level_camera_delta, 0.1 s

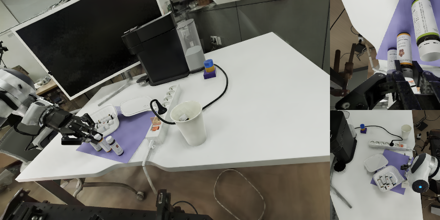R -369 282 421, 65 74 -17, 26 0 97, 22. Camera 357, -21 52 83, 93 38 0

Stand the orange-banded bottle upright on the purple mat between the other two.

R500501500500500500478
